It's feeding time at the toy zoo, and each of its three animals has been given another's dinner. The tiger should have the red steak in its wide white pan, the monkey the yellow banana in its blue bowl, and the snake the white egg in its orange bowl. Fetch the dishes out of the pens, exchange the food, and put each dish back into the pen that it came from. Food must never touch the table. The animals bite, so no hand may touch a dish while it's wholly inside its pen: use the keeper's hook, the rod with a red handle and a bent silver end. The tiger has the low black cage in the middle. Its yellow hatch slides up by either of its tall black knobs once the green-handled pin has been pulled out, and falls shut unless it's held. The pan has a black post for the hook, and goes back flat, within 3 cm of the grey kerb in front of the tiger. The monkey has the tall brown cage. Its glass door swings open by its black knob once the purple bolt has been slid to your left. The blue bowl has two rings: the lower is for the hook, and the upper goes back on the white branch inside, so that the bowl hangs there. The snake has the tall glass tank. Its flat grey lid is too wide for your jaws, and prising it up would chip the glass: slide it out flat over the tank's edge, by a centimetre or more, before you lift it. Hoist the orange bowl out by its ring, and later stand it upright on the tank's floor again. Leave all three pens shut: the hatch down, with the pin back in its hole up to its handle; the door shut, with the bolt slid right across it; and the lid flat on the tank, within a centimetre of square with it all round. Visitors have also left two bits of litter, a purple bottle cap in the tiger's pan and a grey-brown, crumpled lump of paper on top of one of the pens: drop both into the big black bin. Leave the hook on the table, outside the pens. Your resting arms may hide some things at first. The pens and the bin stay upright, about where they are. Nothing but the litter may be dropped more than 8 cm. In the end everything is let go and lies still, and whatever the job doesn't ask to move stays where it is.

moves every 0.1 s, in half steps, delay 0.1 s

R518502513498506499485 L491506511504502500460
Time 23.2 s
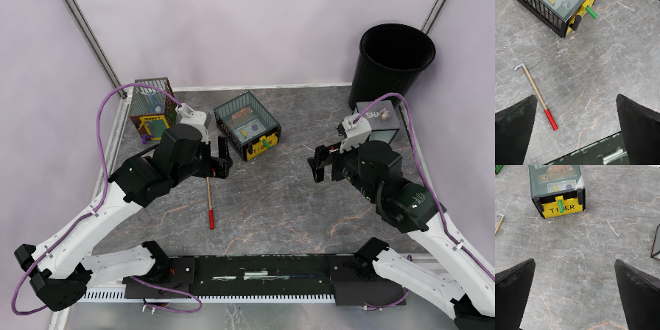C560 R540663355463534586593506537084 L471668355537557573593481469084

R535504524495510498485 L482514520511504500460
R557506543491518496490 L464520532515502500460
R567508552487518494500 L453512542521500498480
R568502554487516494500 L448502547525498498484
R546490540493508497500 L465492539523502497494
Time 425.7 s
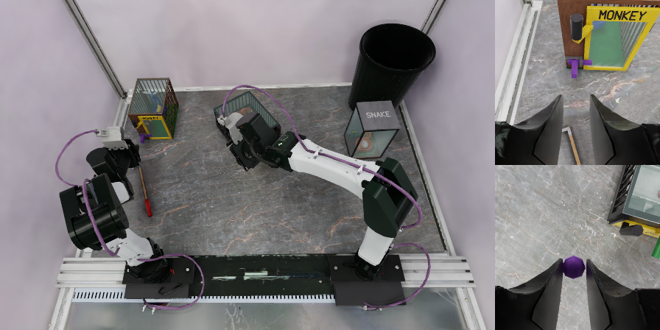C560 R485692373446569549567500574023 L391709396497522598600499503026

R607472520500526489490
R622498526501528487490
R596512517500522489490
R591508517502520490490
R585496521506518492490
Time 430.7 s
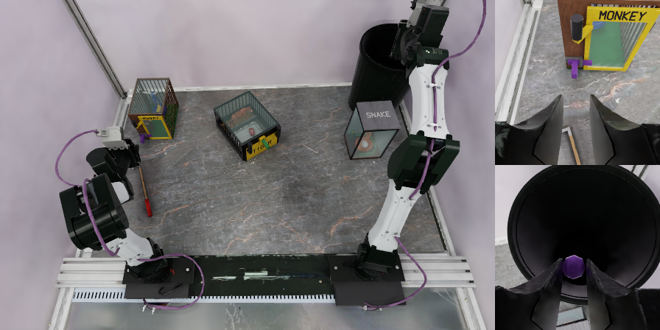C560 R608656444519539590598499479023 L391709396497522598600499503026

R518508513
R519508515
R519512515497506501490
R518514513497506501490
R516514507497506501537
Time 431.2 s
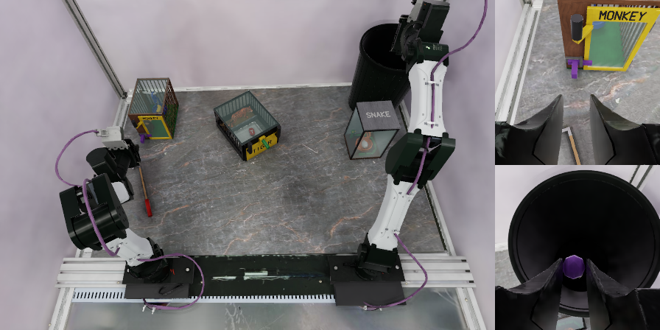C560 R608654447519537591598499479023 L391709396497522598600499503026

R516512503497506501537
R515510500498506499534
R515508500
R516510498497506501500
R516510498497506501500
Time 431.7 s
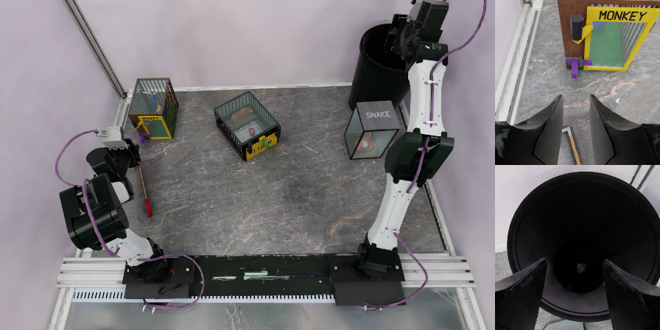C560 R609654448520537591598499479059 L391709396497522598600499503026

R515510500
R513508499
R507506499
hold
hold
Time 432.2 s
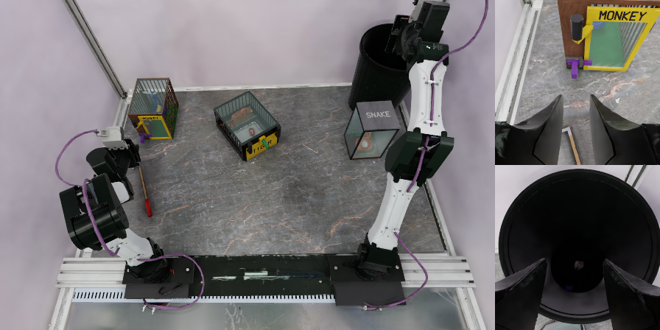C560 R611656448522539590597499477059 L391709396497522598600499503026

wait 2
R494492489503498497500
R493486477508498497500
R486484448508498497500
R480458423511498496500
R480426419518498495500
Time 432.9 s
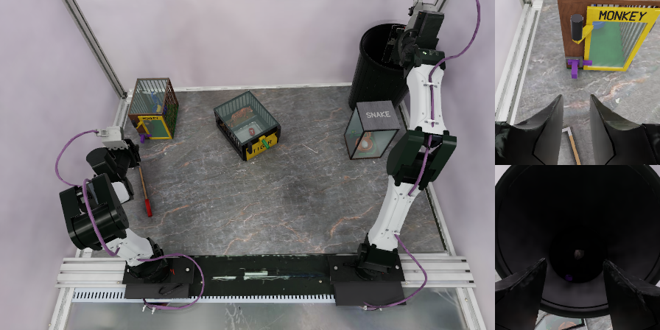C560 R610664444521545587597499477059 L391709396497522598600499503026

R480414423520498494500
R484432434517498497500
R484464442508498497500
R486486454
R487494461501498498500
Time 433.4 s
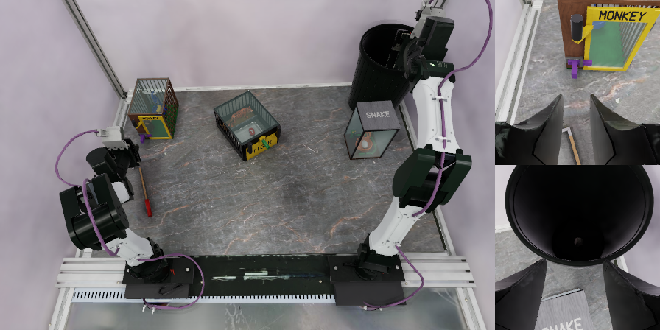C560 R607656430522540589597499476059 L391709396497522598600499503026

R490492465
R490472465505498498500
R488456459510498498500
R490456469511498496500
R492468474508498497500
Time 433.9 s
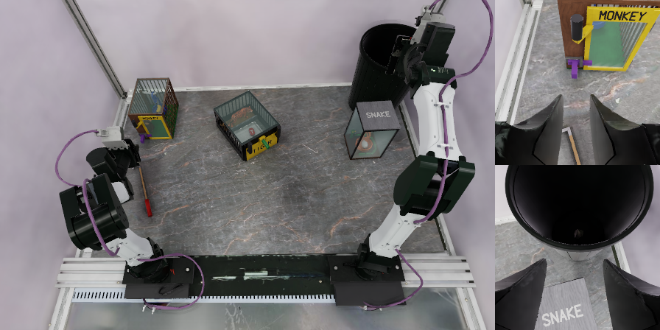C560 R606655425522541589597499476059 L391709396497522598600499503026

R494480484
R495492491
R495496491
R495496491
R494494493
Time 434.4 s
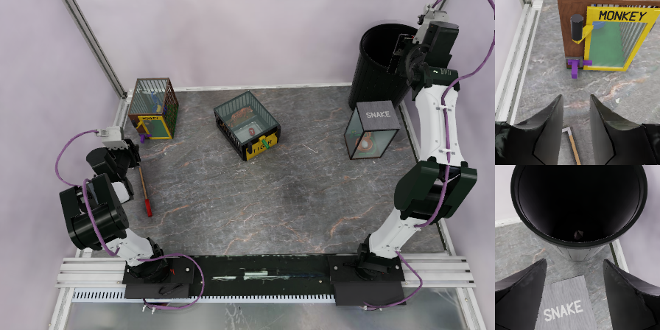C560 R605653423522540589597499476059 L391709396497522598600499503026

R495486496
R496482498
R497486501
R497496503
R498504504
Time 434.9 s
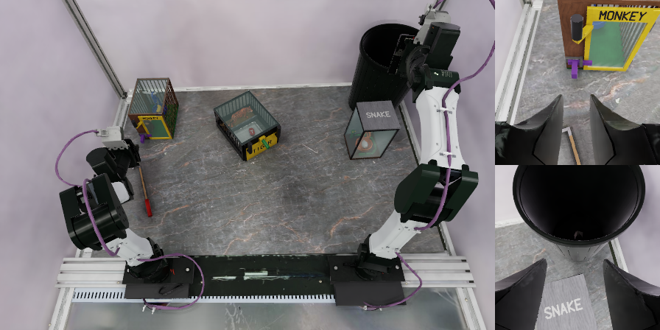C560 R605651422522538590597499476059 L391709396497522598600499503026

R498506504
R499506502
R499506502
R499506502
R499506502
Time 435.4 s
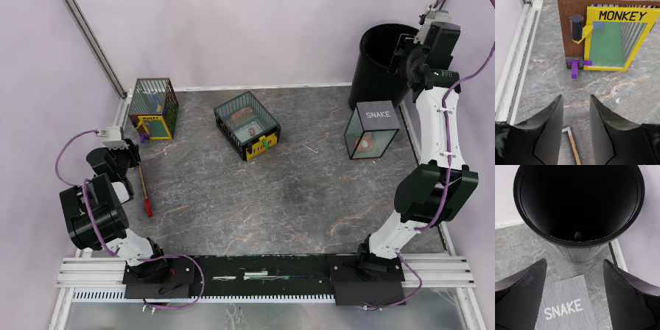C560 R605651422522538590597499477059 L391709396497522598600499503026

R499506502
R499506502
R502506501
R500506500
R499506502
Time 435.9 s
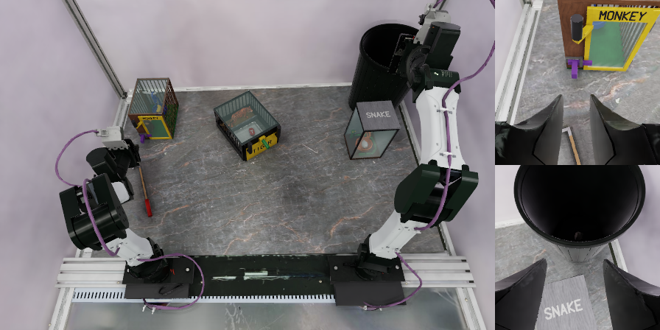C560 R605651422522538590597499477059 L391709396497522598600499503026

R499506502
hold
R502504501
hold
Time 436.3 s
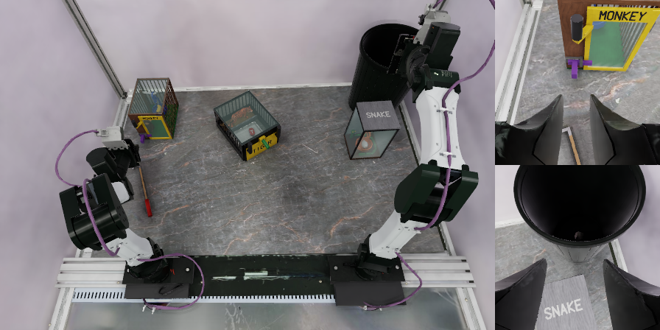C560 R605651422522538590597499477059 L391709396497522598600499503026

done
